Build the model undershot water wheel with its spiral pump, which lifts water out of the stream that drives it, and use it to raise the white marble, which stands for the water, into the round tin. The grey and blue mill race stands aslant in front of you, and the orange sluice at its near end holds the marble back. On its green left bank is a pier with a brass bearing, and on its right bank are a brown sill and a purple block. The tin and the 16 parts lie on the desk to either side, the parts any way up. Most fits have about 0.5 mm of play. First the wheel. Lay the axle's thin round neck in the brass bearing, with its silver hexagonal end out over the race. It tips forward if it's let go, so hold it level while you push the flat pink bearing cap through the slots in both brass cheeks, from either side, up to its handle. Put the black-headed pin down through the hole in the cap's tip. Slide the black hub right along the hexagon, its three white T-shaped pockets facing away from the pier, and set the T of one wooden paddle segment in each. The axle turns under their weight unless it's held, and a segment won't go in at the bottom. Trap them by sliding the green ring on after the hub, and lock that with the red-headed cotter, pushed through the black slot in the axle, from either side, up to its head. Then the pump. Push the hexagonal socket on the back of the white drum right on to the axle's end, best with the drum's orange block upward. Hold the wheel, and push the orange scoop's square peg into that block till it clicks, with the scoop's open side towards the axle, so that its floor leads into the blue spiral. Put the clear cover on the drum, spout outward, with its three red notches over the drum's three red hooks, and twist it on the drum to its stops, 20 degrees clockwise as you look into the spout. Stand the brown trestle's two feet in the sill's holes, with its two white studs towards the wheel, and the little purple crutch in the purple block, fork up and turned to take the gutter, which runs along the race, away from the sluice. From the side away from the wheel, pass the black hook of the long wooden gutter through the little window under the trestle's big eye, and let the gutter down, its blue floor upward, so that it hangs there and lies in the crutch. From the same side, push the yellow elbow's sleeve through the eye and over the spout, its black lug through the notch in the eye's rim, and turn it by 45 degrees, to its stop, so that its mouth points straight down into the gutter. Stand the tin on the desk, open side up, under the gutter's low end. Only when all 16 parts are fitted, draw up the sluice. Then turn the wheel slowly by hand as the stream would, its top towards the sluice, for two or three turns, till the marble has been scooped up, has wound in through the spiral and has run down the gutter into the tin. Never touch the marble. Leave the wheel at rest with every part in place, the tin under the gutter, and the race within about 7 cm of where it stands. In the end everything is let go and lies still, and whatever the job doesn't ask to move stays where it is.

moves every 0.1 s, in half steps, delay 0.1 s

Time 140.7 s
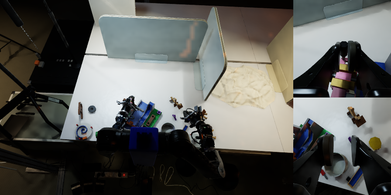C561 R568760366474557578594533507028e586732274 L480776404528520594594514468012e448757306

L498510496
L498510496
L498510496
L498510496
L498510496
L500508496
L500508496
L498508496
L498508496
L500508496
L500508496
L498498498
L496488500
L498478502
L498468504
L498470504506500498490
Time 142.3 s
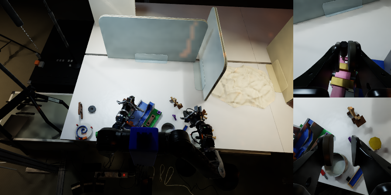C561 R568760366474557578594533507028e586732274 L480776403528526592594514468012e448757306

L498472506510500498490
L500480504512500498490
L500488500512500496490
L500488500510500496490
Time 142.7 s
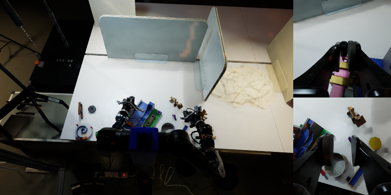C561 R568760366474557578594533507028e586732274 L480776403528525592594514467012e448757306

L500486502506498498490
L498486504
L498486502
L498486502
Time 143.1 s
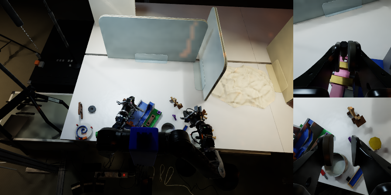C561 R568760366474557578594533507028e586732274 L480776403528524593594514468012e448757305

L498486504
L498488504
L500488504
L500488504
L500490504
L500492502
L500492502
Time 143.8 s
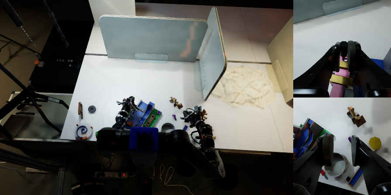C561 R568760366474557578594533507028e586732274 L480776403528524593594514468012e448757305

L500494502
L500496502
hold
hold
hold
